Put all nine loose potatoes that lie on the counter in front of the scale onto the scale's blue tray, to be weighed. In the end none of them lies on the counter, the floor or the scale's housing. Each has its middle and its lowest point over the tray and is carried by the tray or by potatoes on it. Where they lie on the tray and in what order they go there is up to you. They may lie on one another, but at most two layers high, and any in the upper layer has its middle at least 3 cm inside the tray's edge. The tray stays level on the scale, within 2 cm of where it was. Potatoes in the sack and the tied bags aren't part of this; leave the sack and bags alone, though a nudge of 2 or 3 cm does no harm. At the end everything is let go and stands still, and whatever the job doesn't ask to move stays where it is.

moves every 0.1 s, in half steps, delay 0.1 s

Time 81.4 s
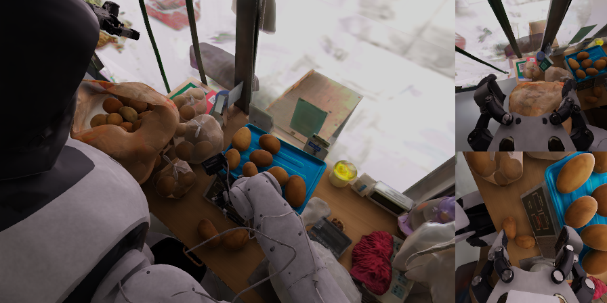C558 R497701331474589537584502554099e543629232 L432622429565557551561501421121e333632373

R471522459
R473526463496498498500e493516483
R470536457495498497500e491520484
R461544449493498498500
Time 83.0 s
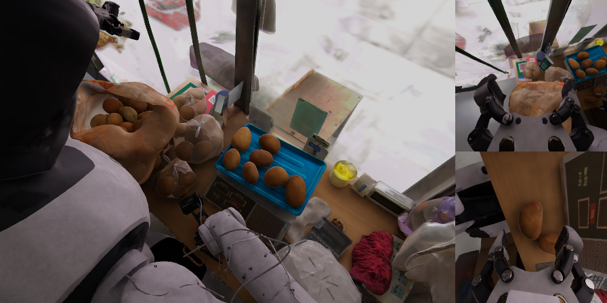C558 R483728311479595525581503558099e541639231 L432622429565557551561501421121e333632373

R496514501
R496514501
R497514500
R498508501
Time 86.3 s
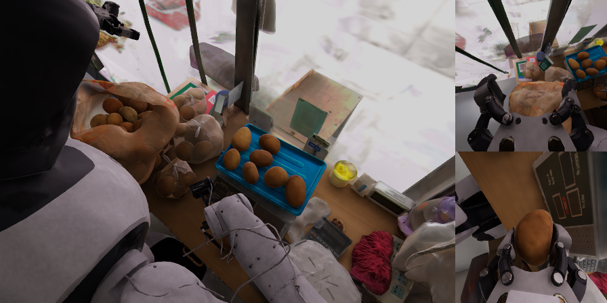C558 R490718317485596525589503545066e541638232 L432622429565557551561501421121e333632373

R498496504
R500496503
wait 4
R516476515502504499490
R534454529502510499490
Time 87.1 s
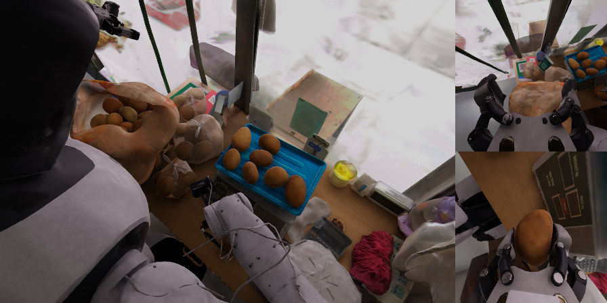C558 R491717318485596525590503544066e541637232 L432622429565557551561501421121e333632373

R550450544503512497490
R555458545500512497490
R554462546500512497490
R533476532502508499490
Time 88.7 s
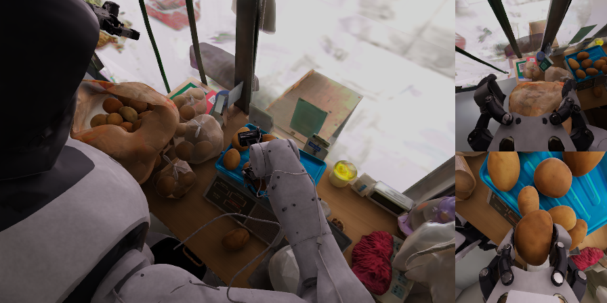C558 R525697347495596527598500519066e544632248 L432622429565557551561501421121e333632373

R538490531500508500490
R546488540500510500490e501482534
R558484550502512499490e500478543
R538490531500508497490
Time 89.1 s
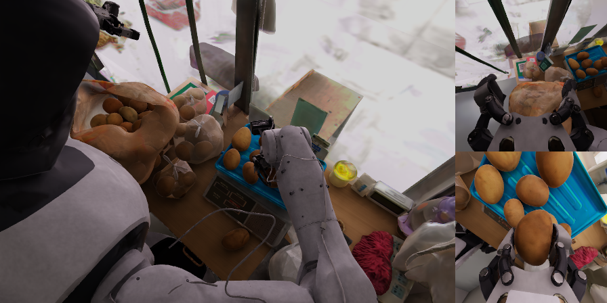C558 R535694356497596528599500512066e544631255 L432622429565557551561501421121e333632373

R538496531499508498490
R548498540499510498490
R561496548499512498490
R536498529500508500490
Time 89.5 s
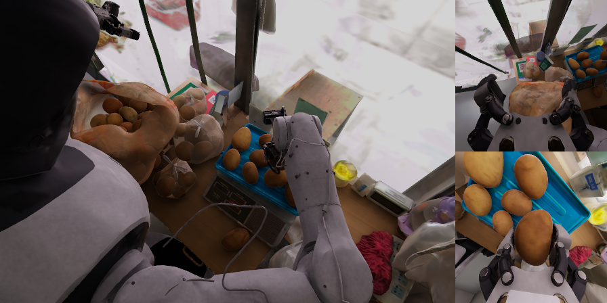C558 R542693362499596528600499507066e543629261 L432622429565557551561501421121e333632373

R535514528502508499490
R543530537502510499490e489496539
R547538538499512498490e484498549
R530550522497512497490
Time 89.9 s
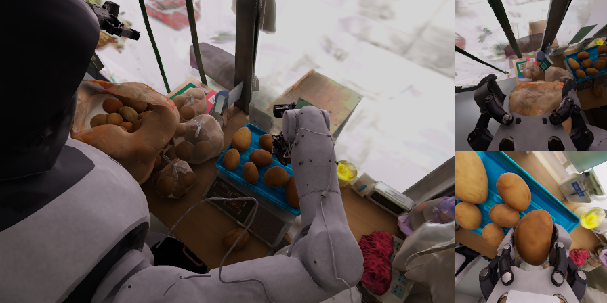C558 R551698370501596528600499499066e541630269 L432622429565557551561501421121e333632373

R512556511499510498490
R502562499497508500490
R503546497499506498490
R503536500
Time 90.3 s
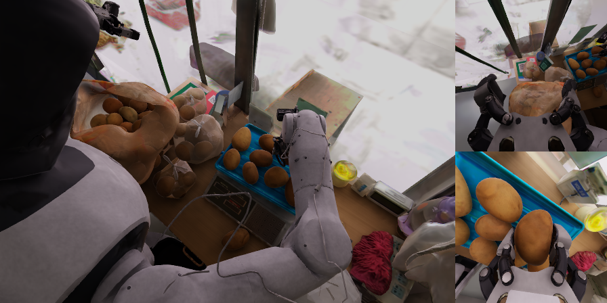C558 R553706372504596528600498494066e539632273 L432622429565557551561501421121e333632373

R501532502
R503530500
R502526499
R502520499
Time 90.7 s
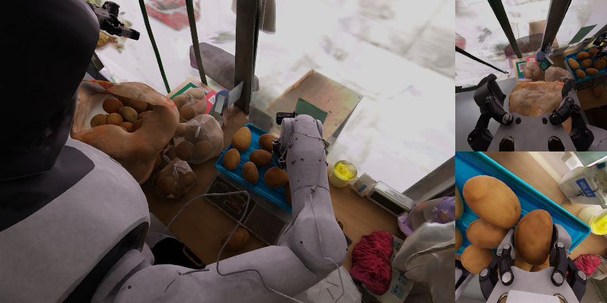C558 R553711372504596528600498493066e538634274 L432622429565557551561501421121e333632373

R500518500
R503518500
R503518500
R502516499
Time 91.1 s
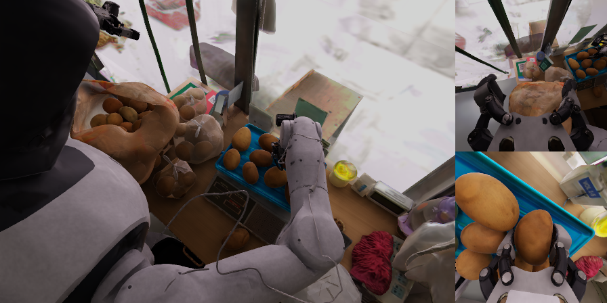C558 R553714373504596528600498493066e538635275 L432622429565557551561501421121e333632373

R502512499497500500516
R503510497497500500516
R502506499500500500514
R502506496
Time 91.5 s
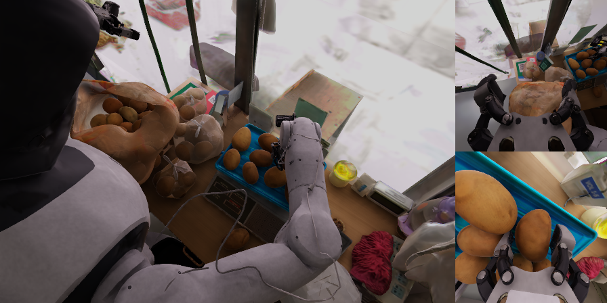C558 R553715373504596528600498493080e537636276 L432622429565557551561501421121e333632373

R502506496
R503506495
R503504497
R503504497
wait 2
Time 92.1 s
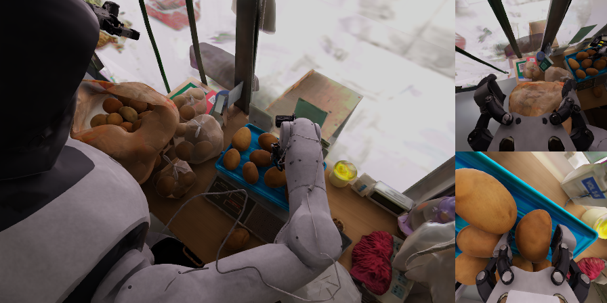C558 R553715373504596528600498493080e538635275 L432622429565557551561501421121e333632373

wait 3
R499470496
R496442493
R489406491504516502500
R481388487505532503500
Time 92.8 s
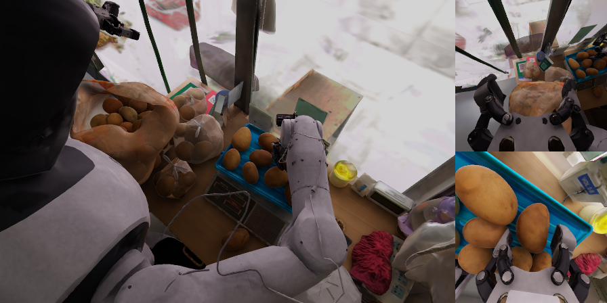C558 R553707370505596527599498487080e540633271 L432622429565557551561501421121e333632373

R467424468507528505500
R455466455507520505500
R453496440505520506500
R463496461504512505500
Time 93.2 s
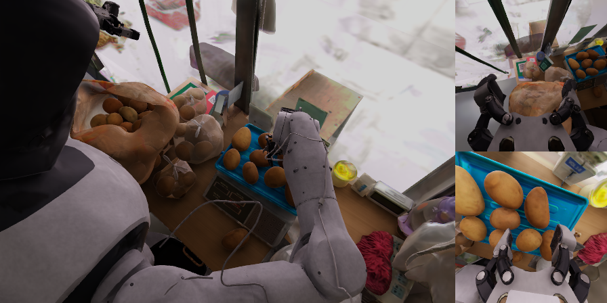C558 R547697363508595529595501470080e543630263 L432622429565557551561501421121e333632373

R466502461505512506520
R462508451509516508520
R457514439508518509513
R467510457504512507500
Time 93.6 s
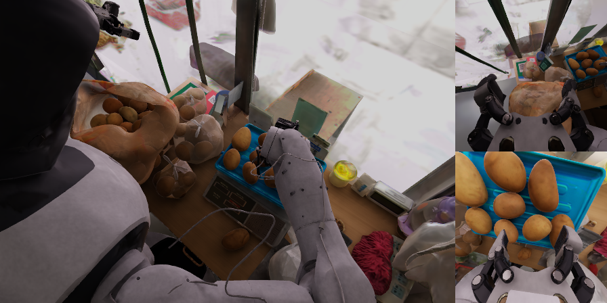C558 R541698354508594533591507459099e544632252 L432622429565557551561501421121e333632373

R467510460507510508500
R463512452511516509500
R456520438509518511500
R467514457507512508500
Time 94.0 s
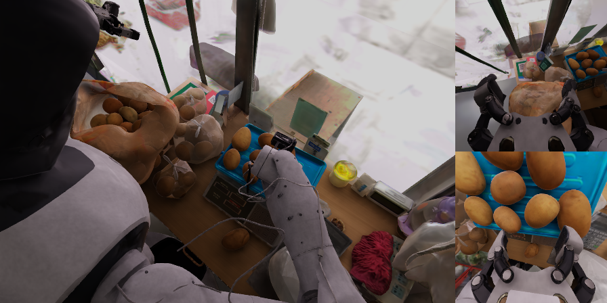C558 R533701343506592538585515449100e543635239 L432622429565557551561501421121e333632373

R469514456508512509500
R465516451509516511500
R459526438508516512500e478514429
R469518456505510509500e482510449
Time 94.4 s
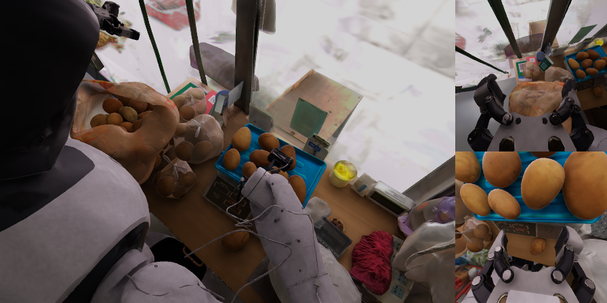C558 R528704335505590543579523443100e541636229 L432622429565557551561501421121e333632373

R469522456505514509500
R466524453508518509500
R457532439505518512500
R469524456502512509500
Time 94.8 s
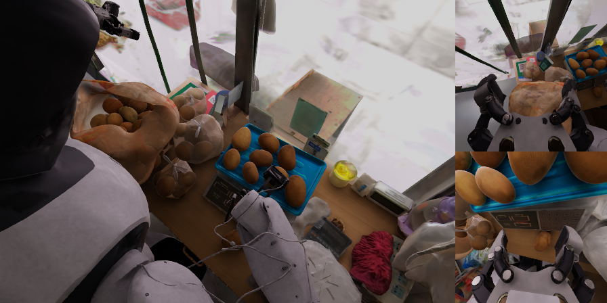C558 R521709324504588548569532435100e537636218 L432622429565557551561501421121e333632373

R470528457500512506500
R469534456501518504500
R460542445498520507500
R468530461497514505500
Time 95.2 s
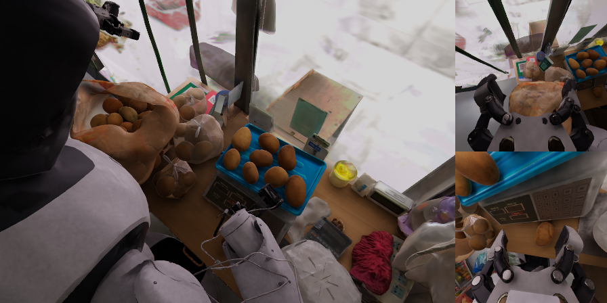C558 R515716316507588548560535428100e534636213 L432622429565557551561501421121e333632373

R475532469493512501500
R482534476492514499500
R475534477490514501500
R481528482492512499500
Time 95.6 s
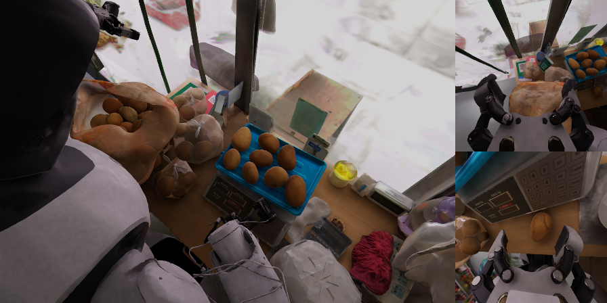C558 R512722310511590543553531421100e534638213 L432622429565557551561501421121e333632373

R492518488495508497500
R497506497
R496510498493504498500
R499512498490506495500
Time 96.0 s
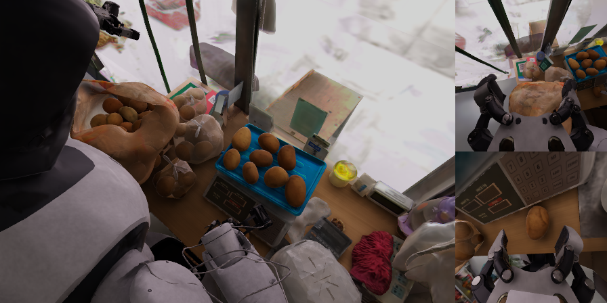C558 R511726307515591538548527416100e536638218 L432622429565557551561501421121e333632373

R501508504492504494500
R503508503493504495500
R500510500492504497500
R499512498490506495500
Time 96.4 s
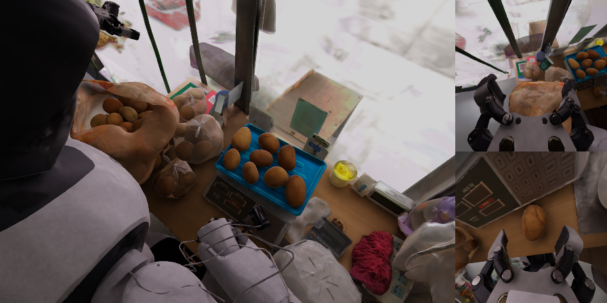C558 R511729305519593531545520413100e540637227 L432622429565557551561501421121e333632373

R497506503495504497500
R497502505
Re505492512
Re505492512
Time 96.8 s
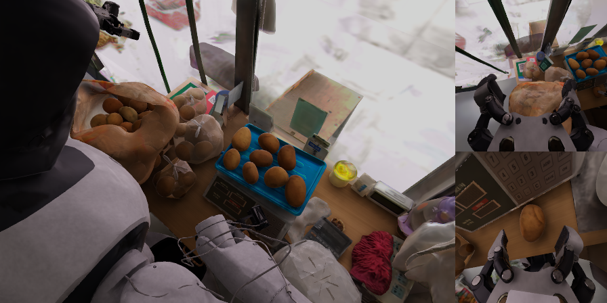C558 R511730305521594527542516411100e541638231 L432622429565557551561501421121e333632373

R500498503
R500498503
hold
hold
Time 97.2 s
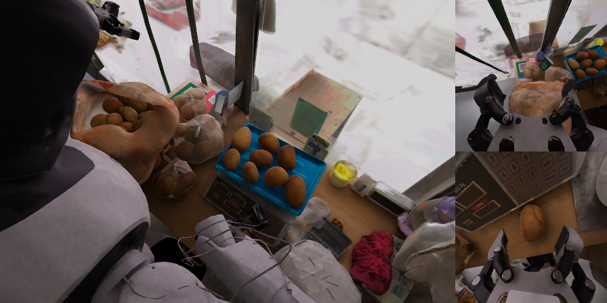C558 R511730305521594527543516411100e541637232 L432622429565557551561501421121e333632373

R501522507
R504548510
R505554509
R503548503e505504539
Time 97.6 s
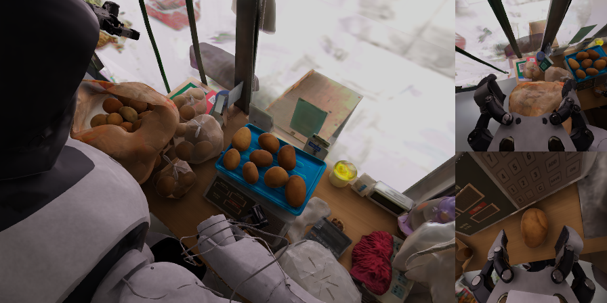C558 R512737307521594528543516411100e542639236 L432622429565557551561501421121e333632373

R503536503e506496537
R507526502
R504514502499498498460
R500506500499498498460
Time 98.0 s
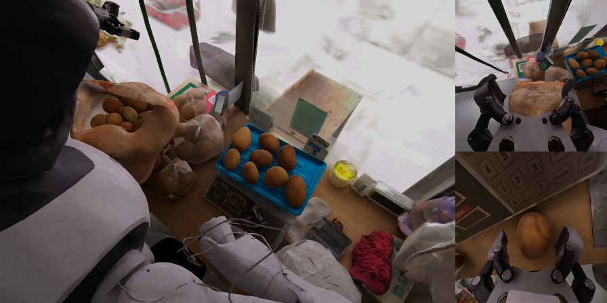C558 R512742308521594527543516411094e542639241 L432622429565557551561501421121e333632373

R499502498500500500460
R502502499500500500460
R500502497500500500460
R500502497500500500460
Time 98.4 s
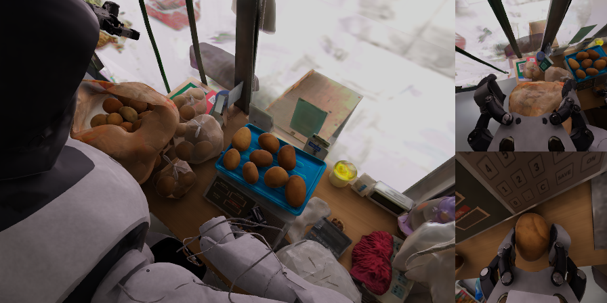C558 R512742308521594527544516411064e542640241 L432622429565557551561501421121e333632373

R500500497500500500460
R498478494
R495456491
R492438499516496500490
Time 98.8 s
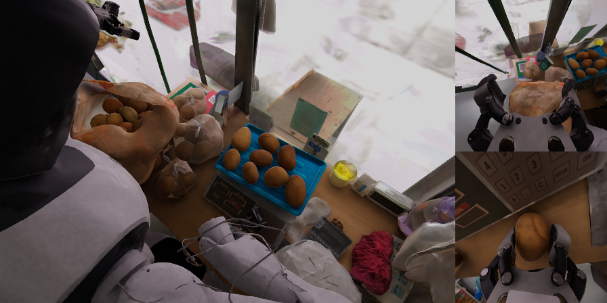C558 R511739306521594526544515411064e542638238 L432622429565557551561501421121e333632373

R487428509530490498490e506456455
R484432506533490498490e502458451
R486436512534490496490
R507444526529488493490
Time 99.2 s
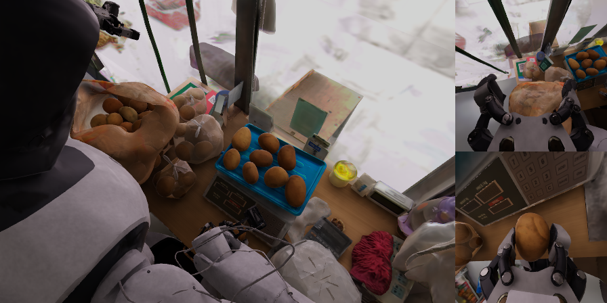C558 R509725310520585549550534421064e543631230 L432622429565557551561501421121e333632373

R522452534522486491490
R522468528513494494490
R509486511
R500496503
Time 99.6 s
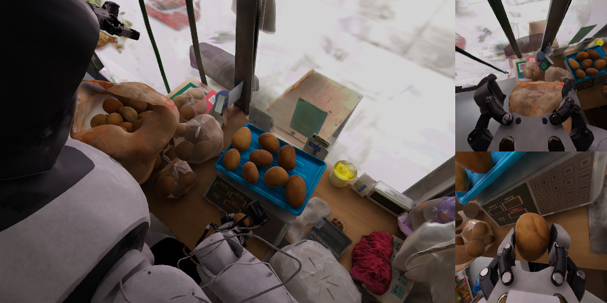C558 R511719314520579558556539427064e542628225 L432622429565557551561501421121e333632373

R501494504
R503496503
R503496503
R503496503
R503496503
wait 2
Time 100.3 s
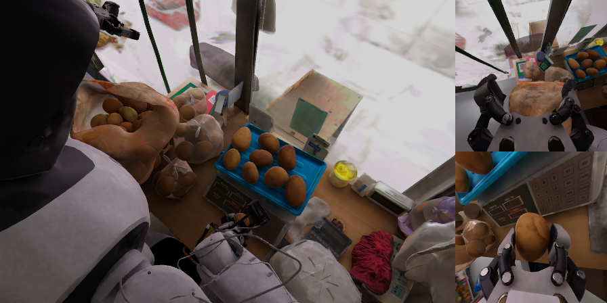C558 R511718315520579558556539427064e542628225 L432622429565557551561501421121e333632373

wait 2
R512474514497488497490
R522448526495476497490
R545430543495470494490
R556428549493468492490
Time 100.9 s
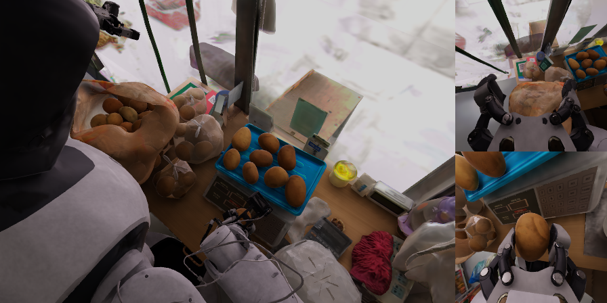C558 R513711319511582557567536435064e541623221 L432622429565557551561501421121e333632373

R570432555494468490490
R576440559494468490490
R576452556494472490490
R569464551496474490490
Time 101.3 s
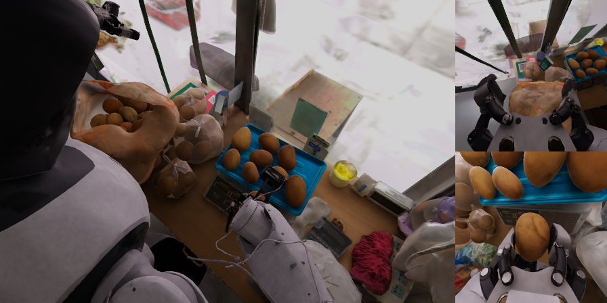C558 R525700329502585553582528451064e541616221 L432622429565557551561501421121e333632373

R554474540496478493490
R556482539495480491490
R560484543495476491490e510490539
R556486539495480491490e509496535
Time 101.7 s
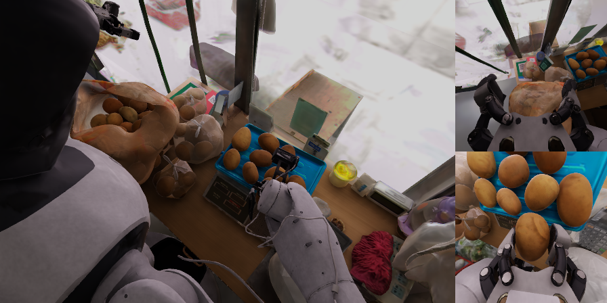C558 R535696337497586550591522466064e544611228 L432622429565557551561501421121e333632373

R554492537495480491490
R554498540495474491490
R554496537496480490490
R556498536495482488490
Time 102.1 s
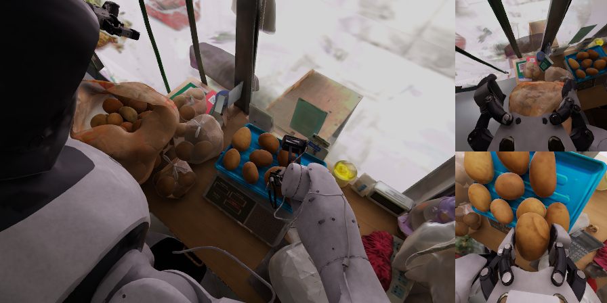C558 R544695344495588547596517479064e545610236 L432622429565557551561501421121e333632373

R556500539494476490490
R552500534495480491490
R553502536495482488490
R556504539494476487490
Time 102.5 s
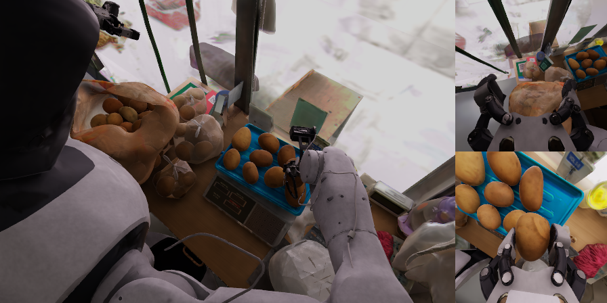C558 R554694350494590544599509494064e546608246 L432622429565557551561501421121e333632373

R549504534494480490490e500514551
R549512534494482490490e497520554
R550520541495478488490
R543518534495482488490
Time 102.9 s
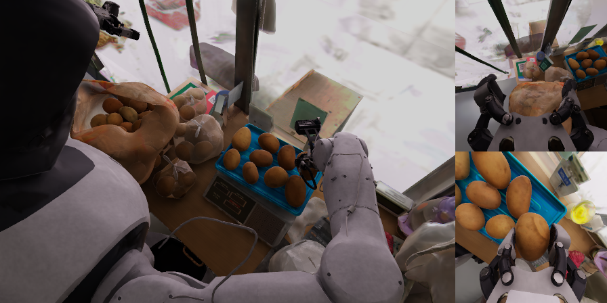C558 R564696357495592539599501511064e545610257 L432622429565557551561501421121e333632373

R525534523495484488490
R513550515494482490490
R507556508493482492490
R505534503496490495490
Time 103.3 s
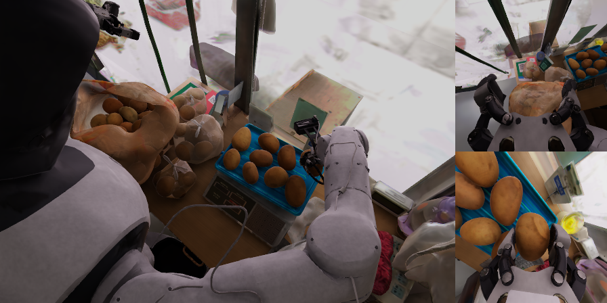C558 R569702362497593535597493524064e543612266 L432622429565557551561501421121e333632373

R503528503
R501528504
R498528504
R498524501
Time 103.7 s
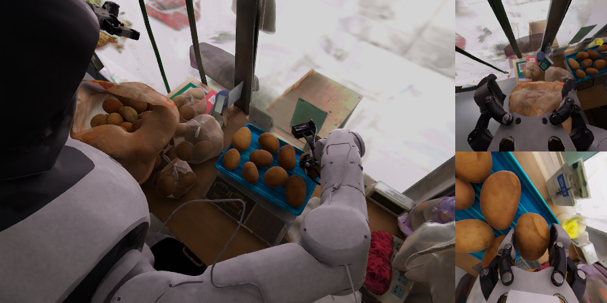C558 R570708363498594534596492527064e542615270 L432622429565557551561501421121e333632373

R498518501e500518503
R500518500
R498516504
R501516504
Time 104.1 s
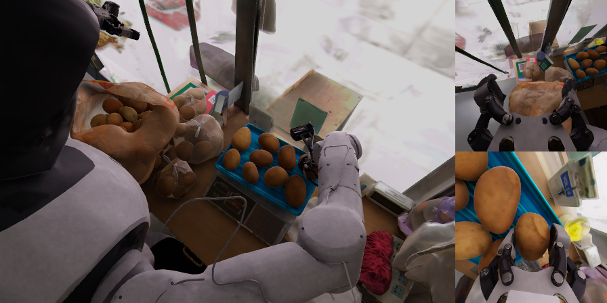C558 R570711363498594534596492527064e542618271 L432622429565557551561501421121e333632373

R497512505
R497508503500500500516
R498504501500500500516
R498502501500500500514
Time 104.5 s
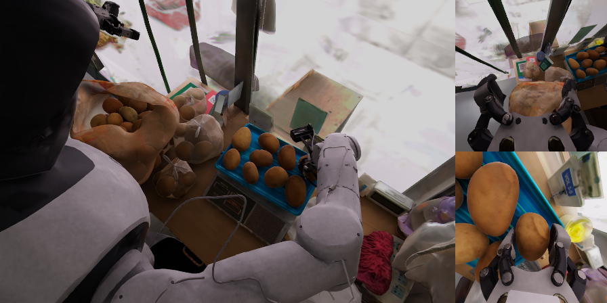C558 R570713363498594534596492527075e542619272 L432622429565557551561501421121e333632373

hold
hold
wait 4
R499482496
R498460491
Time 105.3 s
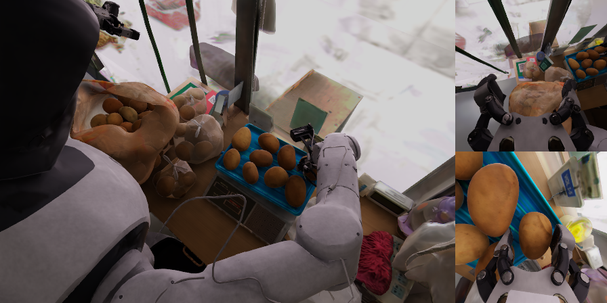C558 R569712363498594534596492527078e542618270 L432622429565557551561501421121e333632373

R499430487
R500412484
R502406469
R504410456
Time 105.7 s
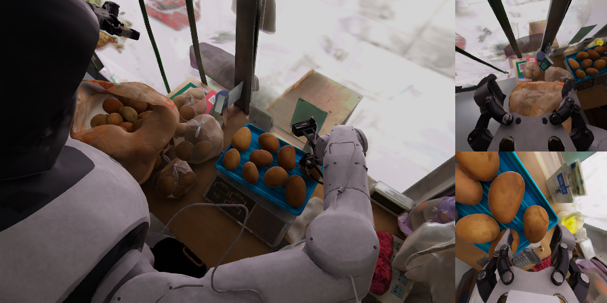C558 R569698359498594533596493528078e544612263 L432622429565557551561501421121e333632373

R509418441e512480420
R508424437e508488415
R508438442
R507446451
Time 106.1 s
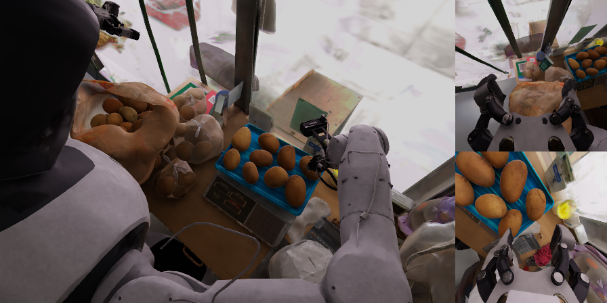C558 R570685348498594533596492527078e546608251 L432622429565557551561501421121e333632373

R503468473
R503486492
hold
hold
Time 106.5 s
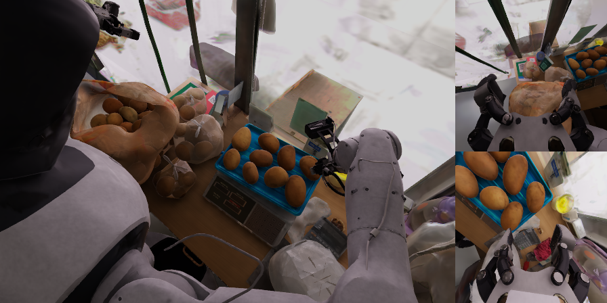C558 R571680344498594534596492527078e546607245 L432622429565557551561501421121e333632373

hold
hold
hold
hold
